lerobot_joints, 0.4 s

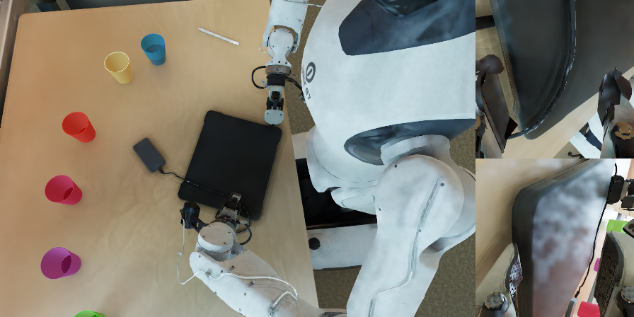R joints -70 -14 4 -109 -159 28 -8, 135 -130 39, 16 90 -41, 7 40 91, 53. L joints 45 -42 -19 -92 -9 1 -60, 282 123 39, -23 -58 -78, -29 -72 63, 61. Camera 291 335 993, -3 -35 -94, -100 10 0
{"right_j1.pos": -69.6, "right_j2.pos": -14.1, "right_j3.pos": 4.0, "right_j4.pos": -108.9, "right_j5.pos": -159.1, "right_j6.pos": 27.8, "right_j7.pos": -7.9, "right_grip.pos": 44, "left_j1.pos": 45.0, "left_j2.pos": -41.6, "left_j3.pos": -19.3, "left_j4.pos": -92.3, "left_j5.pos": -9.2, "left_j6.pos": 1.0, "left_j7.pos": -59.7, "left_grip.pos": 51}

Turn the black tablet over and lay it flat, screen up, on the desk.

{"right_j1.pos": -71.5, "right_j2.pos": -13.8, "right_j3.pos": 3.1, "right_j4.pos": -112.0, "right_j5.pos": -162.4, "right_j6.pos": 28.3, "right_j7.pos": -3.6, "right_grip.pos": 42, "left_j1.pos": 43.7, "left_j2.pos": -44.6, "left_j3.pos": -18.4, "left_j4.pos": -91.2, "left_j5.pos": -8.5, "left_j6.pos": -1.9, "left_j7.pos": -63.1, "left_grip.pos": 48}
